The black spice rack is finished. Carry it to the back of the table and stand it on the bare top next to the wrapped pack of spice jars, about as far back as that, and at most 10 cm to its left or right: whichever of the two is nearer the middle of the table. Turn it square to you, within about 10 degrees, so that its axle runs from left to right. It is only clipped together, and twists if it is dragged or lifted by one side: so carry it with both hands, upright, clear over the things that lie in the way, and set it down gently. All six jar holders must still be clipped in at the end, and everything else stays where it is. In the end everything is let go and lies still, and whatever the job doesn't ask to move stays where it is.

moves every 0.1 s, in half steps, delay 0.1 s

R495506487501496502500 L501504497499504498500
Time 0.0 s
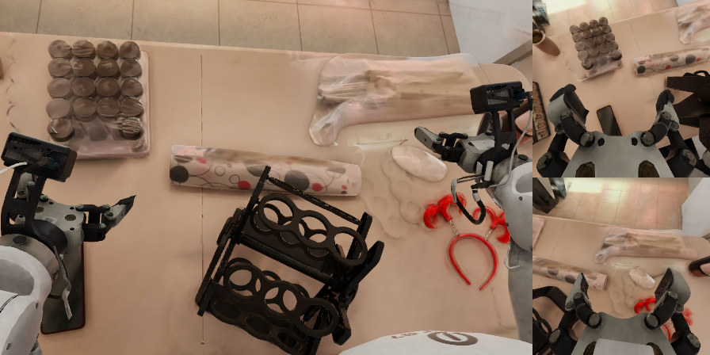C568 R607655337484555582598498521121e630653214 L463658302518561577598498478120e476641181

R491510474501494504500 L504510494501508497500
R485520457500490506492 L504518488501510497491
R480524443501486508492 L507524483500514494491
R482530436501486508490 L506524481500516494488
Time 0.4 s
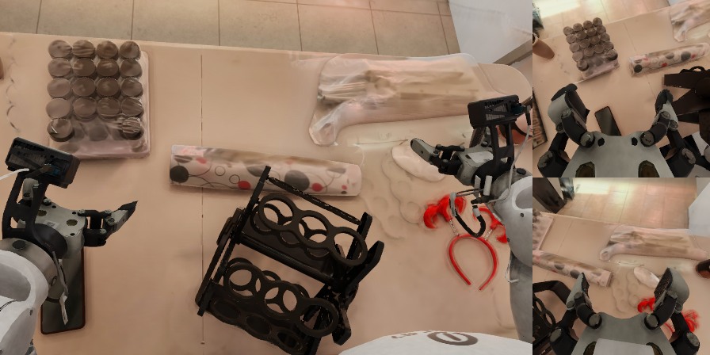C568 R603658330475553581596502528115e631652206 L465660300527559576595495470113e475640180

R481530435501486508494 L504524482501514496493
R480530433501486508492 L508524480501514496490
R483528434501486508494 L510524480500514494493e471478478
R483528434501486508492 L510524480500514494490e464472477
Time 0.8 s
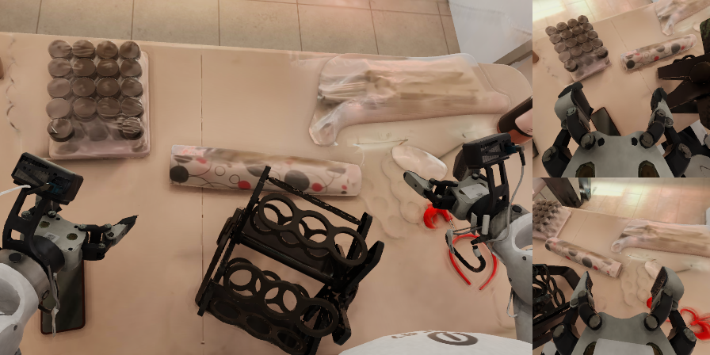C568 R599662319465550579593506537106e632647192 L467664298536557574592492461102e473638177

R483528434501486508495 L512528474501516496494
R481530435499486509492 L515526476500516494491
R481530435499488509494 L515524478500514494493e465472485
R481528435501488508492 L516522479500514494490e456466484
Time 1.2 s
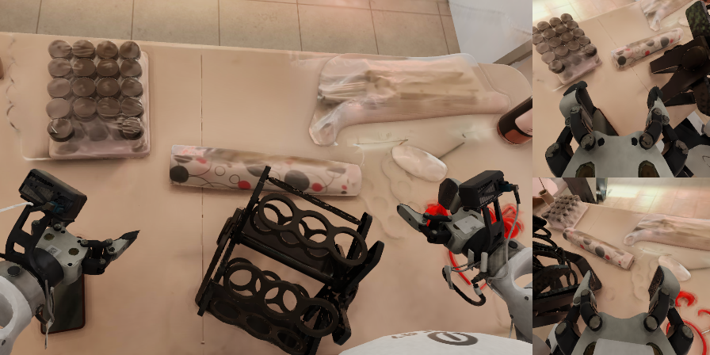C568 R595667306453545576588512547097e634640180 L470668294547554570586489451091e468634174

R483532434501486508495 L516528473499516496493
R483534434498486507492 L517526475499516496491
R485534433498486507495 L517524477500514494494e468476494
R484530436501486508492 L517524477500514494490e461470492
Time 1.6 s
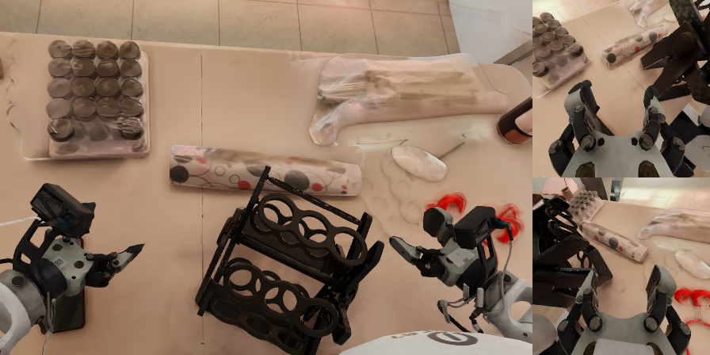C568 R589672292441540571580517557087e635631170 L474672289557550565579486440079e462630173

R484532436500488506494 L519530470499516496493
R481532435500486506492 L520526474501516496490
R479530433499484509494 L522524477500514494493e453468504
R479532435499486509494 L523526475498516494493e443460507
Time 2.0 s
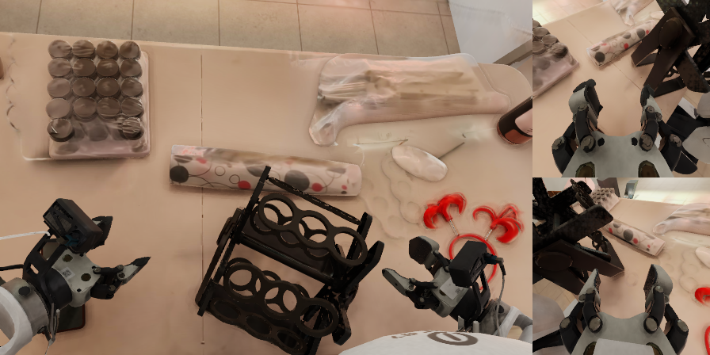C568 R585677280432535565573520565078e637625166 L478676285566547559572484432067e455625173

R479532435501486508500 L524530470498518494500
R477532436501484508500e541476502 L526528472500518494500
R477532436499484509500e551480512 L527528474500518494500e457474522
R477534434499482509500 L527528475501518496500e457476528
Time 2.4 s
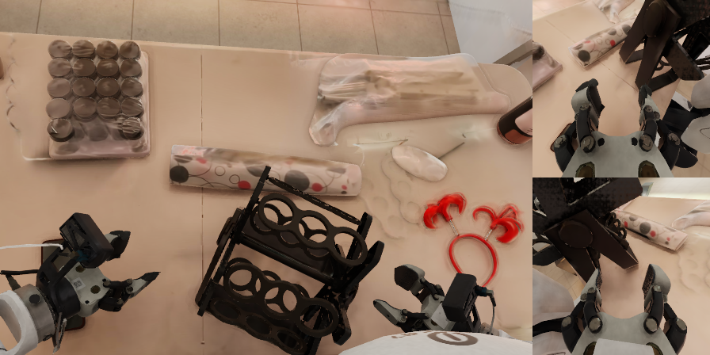C568 R581682267424529558564523573075e642622166 L484681279575543550562481423063e447621176

R475534435500482511500 L527530474501518496500
R475532441501482510500e538500525 L532528476502520493500
R478530449501484510500e543504532 L529524481502518493500e470494536
R484522461502486506500 L519518487501512496500e469486532
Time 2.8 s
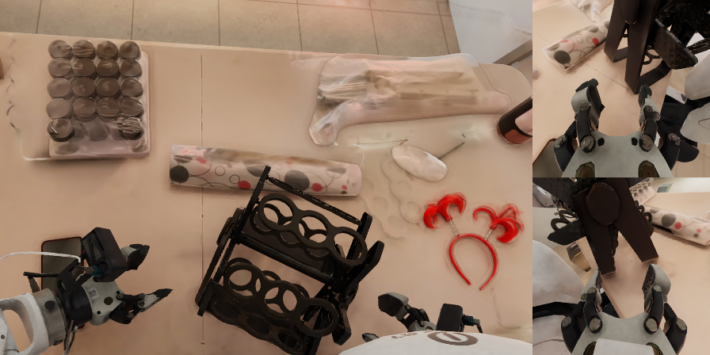C568 R576687257416523550554527580075e647621168 L490686275582539542552480417063e442619180

R486520471501490504500 L517518488499510498500
R485516476502490506500 L518516490499510498500
R488516477499490504500e524508526 L516512492501510496500e479492531
R491512482501492504500e526504525 L513510493501508497500e472484535
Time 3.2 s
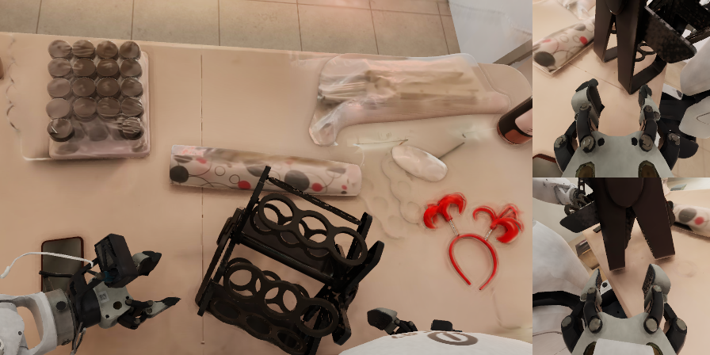C568 R573691250411518543546528584075e651622173 L494689273586536535544479413063e438618186

R492510484501494504500 L508512493500508500500
R494508489 L507506495
R495506493501496502500 L504506499500504500500e481486524
R495506493e514504516 L506506498501504497500e476482530
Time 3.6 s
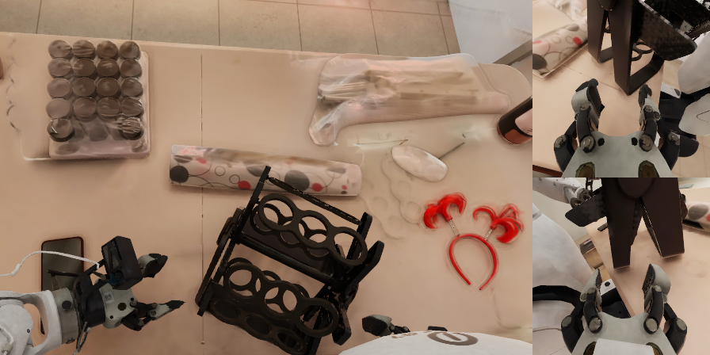C568 R572692248410516540543528586075e654623176 L496690271588535532541479411063e435616190

R495508491501496502500e515504518 L507508495
R494506489501494502500 L507508495500504500500
R495506491 L505506496500504500500e486490526
R497504497 L504502501e485488524
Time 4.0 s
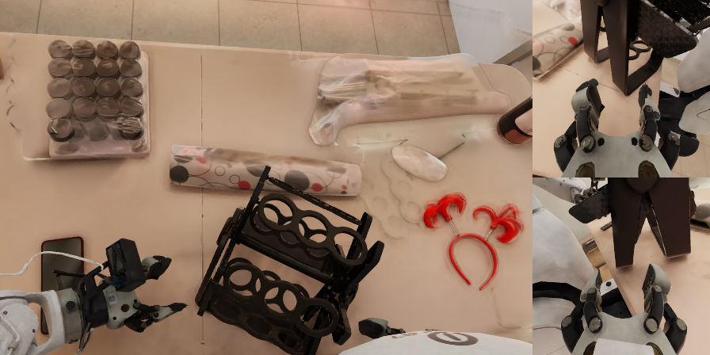C568 R571694246408515537540528587075e655624178 L497691271589534530538479410063e432614194

hold
hold
hold
hold
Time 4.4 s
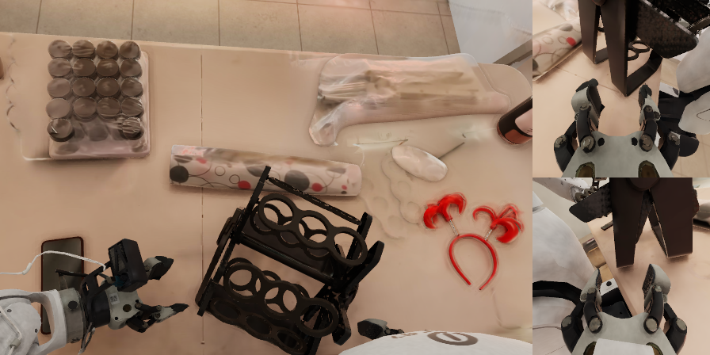C568 R571694246408515537540528587075e655625178 L497692271589534529538479410063e432614196

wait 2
R492506501 L504508501
R484512503497502499500 L513516502501498502500
R469520509497508497500 L530526506499494504500
R459522515498510494500 L543532508499492504500e511518507
R452520515496510495500 L551528512501492504500e510520509
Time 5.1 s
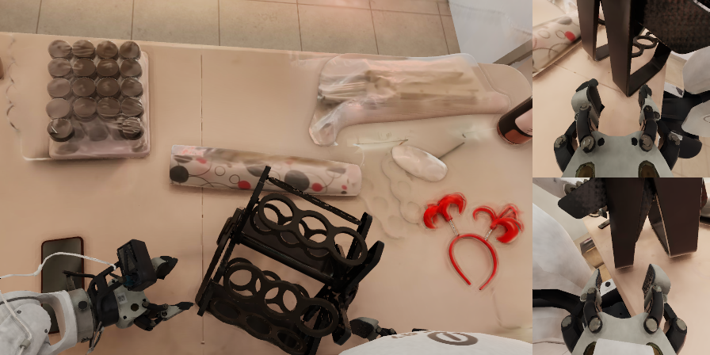C568 R565698247410518541544528585075e651627177 L502697272587537533542480412063e433617196

R457514517497510497500 L546524509499496504500
R467508514499506498500 L537512510500496500500
R475506513 L529508511
R477506512 L527508510
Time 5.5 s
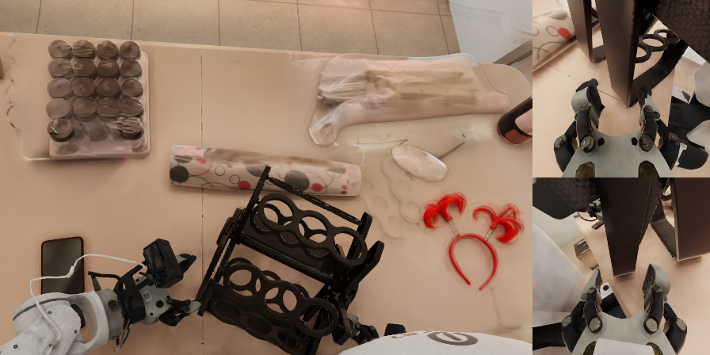C568 R559700250413520544548529583075e645631175 L508701274585539535545481413063e435620196

R481504511 L522508509
R484504508 L517506507
R487504507 L513506506
R491504505 L510506505
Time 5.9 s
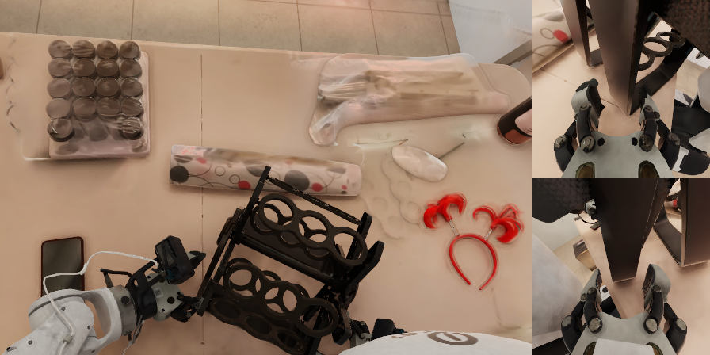C568 R555701252413520544549528583075e642633176 L512702275585539536545481413063e437623197

R491502505 L511504502e500502511
R489502506 L511504502e498500511
R489502506 L511504502
R493502505 L508502504
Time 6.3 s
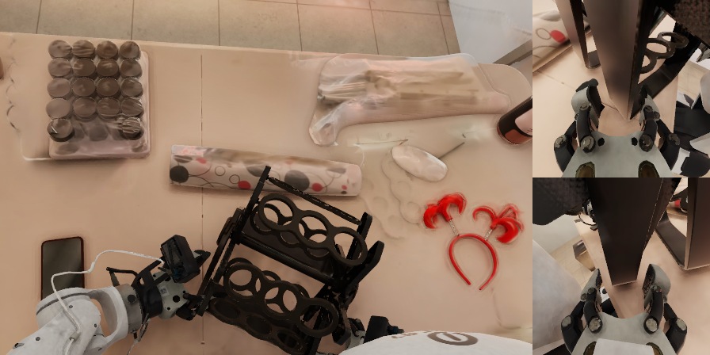C568 R553701253413520544549528583075e641634177 L514703276585539535545481413063e438624199

R496502501499500498460 L505500502500500500460
R498502501499500498460 L503500501500500500460
R500498500500500500460 L503500501500500500460
R500498500500502500460 L503498501500500500463
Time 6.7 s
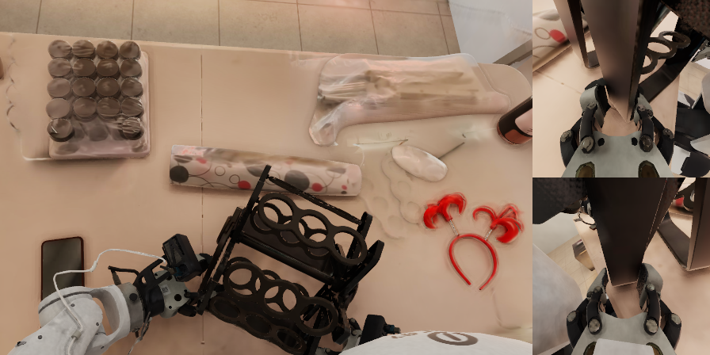C568 R552702253413521544549528583053e640635177 L514704276585540536545481413039e438624199

R501498502500502500460 L504498499500500500463
R501498502500500500460 L504498499500500500463
hold
hold
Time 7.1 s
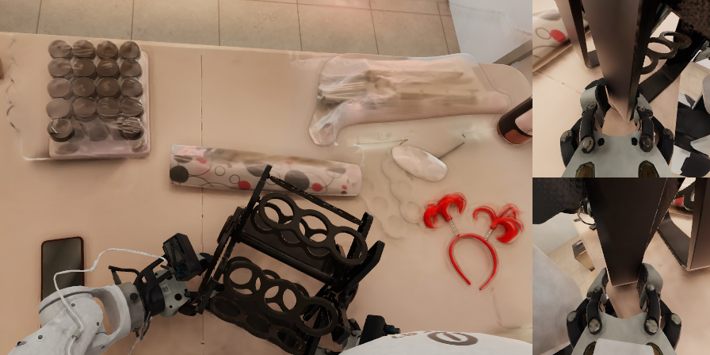C568 R552702253413521544549529582053e640634177 L514704277584540536546481413038e438624199

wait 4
R501490502 L502492499
R501482502 L502484499
R504474505501496502490 L503474497499498498490
R507470508501492502490 L502472493500492500490
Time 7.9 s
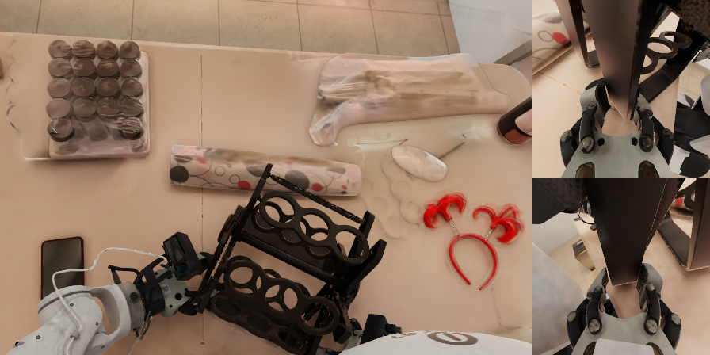C568 R552699253412522543548529583053e642634177 L514701277584540536547481414038e437623197

R516474520503482501490 L502474489502480499490
R521478531503472501490 L504480486501472497490
R526490544502468499490 L508490480499470498465
R526496548502468499490e554524600 L510498481499468498466
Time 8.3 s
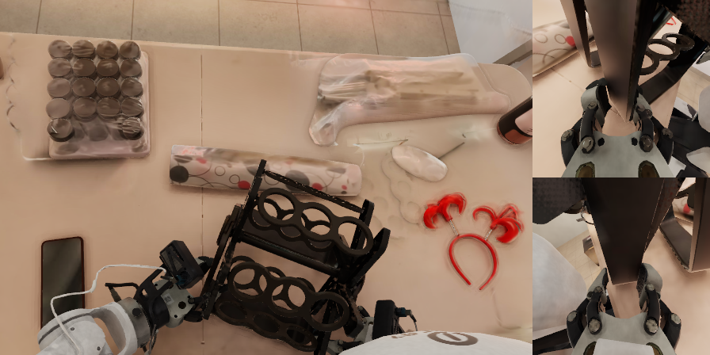C568 R556696257406521526531530590052e648636185 L514698275576540552562482423036e437619191

R522514543502474499490e549520602 L510514481497472499466
R517524536504478499490 L511524483497480499490
R509524525502490499490 L509524488499490498490
R503520514 L507522491
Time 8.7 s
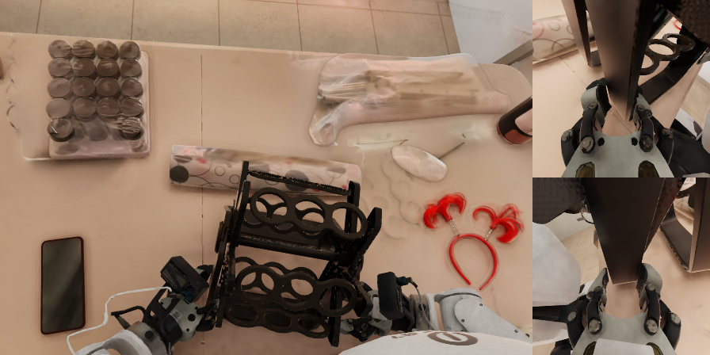C568 R559699262403522510516529594052e654639200 L515701273566540563573482434035e441620185

R501516510e521496535 L506518494
R500512511e527492541 L507514495
R501504508 L509506495
R500504506 L507504491
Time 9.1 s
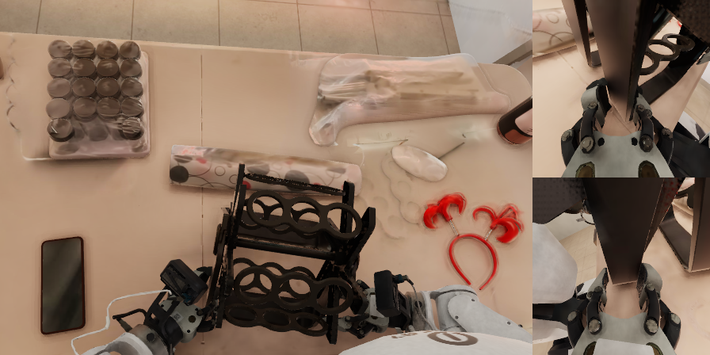C568 R559702263403521511517530594052e657639205 L514703274566539564574482435035e442622184

R502504506502502499521 L507504491498504501522
R502502506502502499521e517492524 L507504491498504501522
R500500500502504499518e521488522 L506502494500506500519
R500502487500504500500 L496500501500504500500
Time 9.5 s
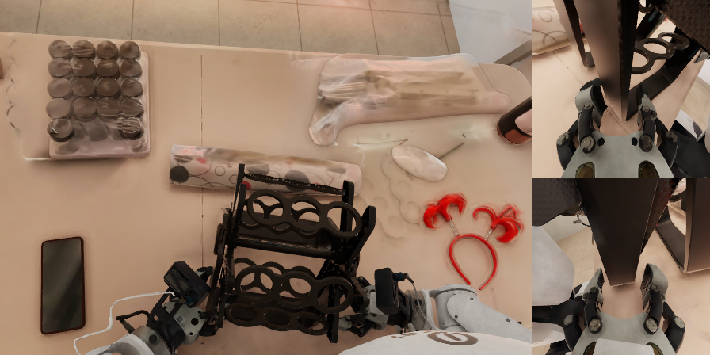C568 R559702264403521513519528594071e658638207 L516703272568539562572481433056e442622184

R494500489497508499500 L493502505
R496502495497512497500 L493504505
R496502499498520494500 L492504503
R496504499499528492500 L494504502
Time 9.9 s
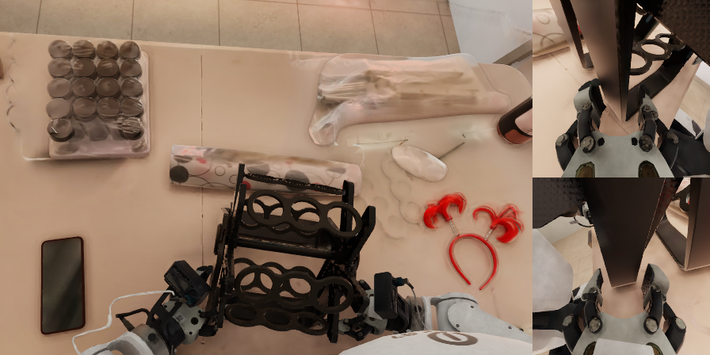C568 R559702264405523520526528592072e659637205 L516703272569539561571480432057e442622185

R492502494497530492500 L494504502
R492502496495532493500 L494504502
R493502498497532491495 L494504502
R493502498497532491495 L494504502
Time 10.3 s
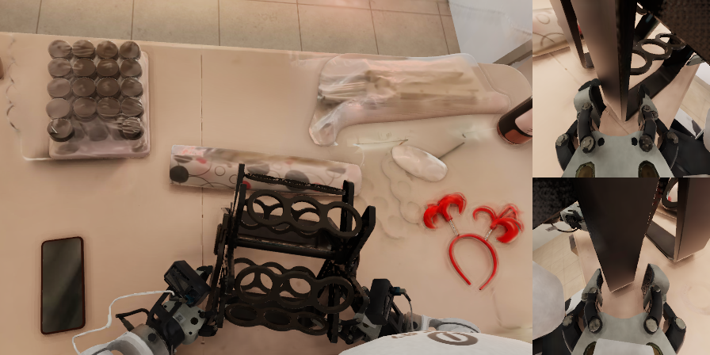C568 R558702266415531543551525582071e657635195 L516703272569539561571480432057e442622185

R494502500497532492493 L494504502
R496502499497532492500 L496502501
R496502499497530492494
R497502499497528492500
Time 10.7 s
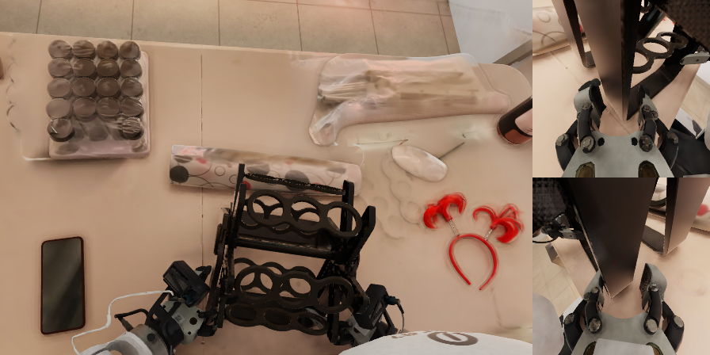C568 R558703268430536561570521568063e652634187 L516703272569539561571481432057e442622185

R497504497498518494500
R495502493497512499500e490500489
R499502496497506499460 L501500502500500500460
R496500495498500501460 L501500502500500500460
